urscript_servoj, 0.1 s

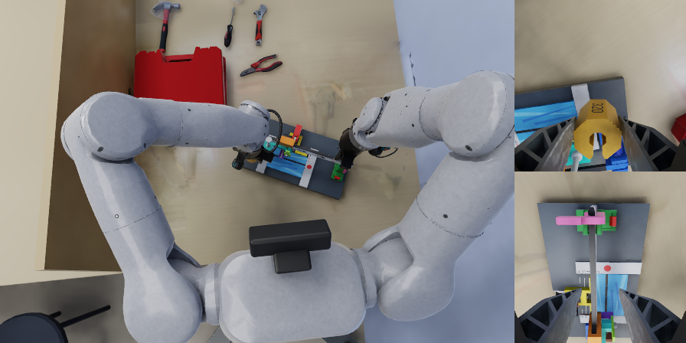R joints 56 -76 -96 -122 -77 -1 -20, 329 -213 174, 9 19 -98, -90 43 0, 33. L joints -25 -74 46 -106 23 -31 -35, 363 29 137, 8 -4 -100, 55 83 1, 38. Camera 22 50 1057, 30 -3 -95, -10 -99 0
servoj([0.9778, -1.3260, -1.6767, -2.1368, -1.3466, -0.0121, -0.3563]) # right
rq_move(152) # right
servoj([-0.4450, -1.2983, 0.7966, -1.8577, 0.4099, -0.5478, -0.6031]) # left
rq_move(138) # left

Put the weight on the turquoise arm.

rq_move(150) # right
servoj([-0.4514, -1.3363, 0.7754, -1.8552, 0.3246, -0.5038, -0.6534]) # left
rq_move(255) # left
